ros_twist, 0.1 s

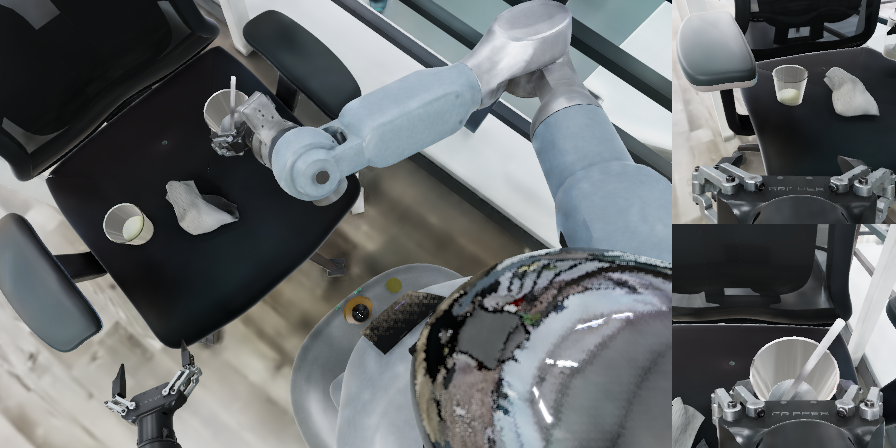R 545 -28 592, 74 7 -67, 9 -100 0, 82. L 300 320 568, 78 -24 -58, -29 -96 0, 104. Camera 138 57 1385, 16 -13 -98, -63 -78 0

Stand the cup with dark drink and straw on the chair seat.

right_twist: {linear: {x: -0.016, y: 0.012, z: -0.110}, angular: {x: 0.00, y: 0.00, z: 0.00}}
right_gripper: {position: 0.079}
left_twist: {linear: {x: 0.000, y: 0.000, z: 0.000}, angular: {x: 0.00, y: 0.00, z: 0.00}}
left_gripper: {position: 0.104}
